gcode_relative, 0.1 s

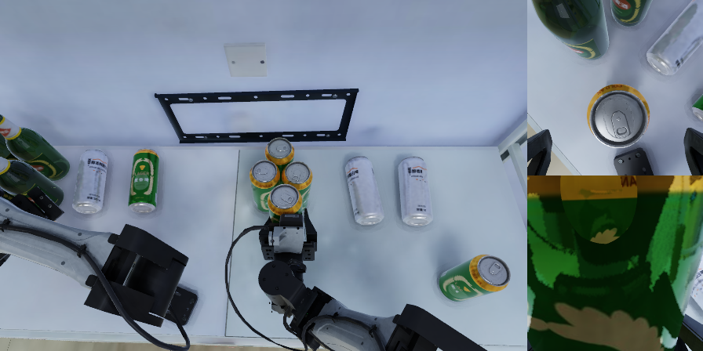R 245 76 121, 94 32 -15, 33 -94 8, 66. L 12 514 205, 13 38 -91, 94 -33 0, 98. Camera -1 3 787, 42 21 -88, 37 -93 -5

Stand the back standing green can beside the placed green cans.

T1 G91 G1 X0.9 Y3.2 Z-5.6 A0.2 B-0.6 C0.1 S24.6
T2 G91 G1 X0.0 Y0.0 Z0.0 A0.0 B0.0 C0.0 S98.2
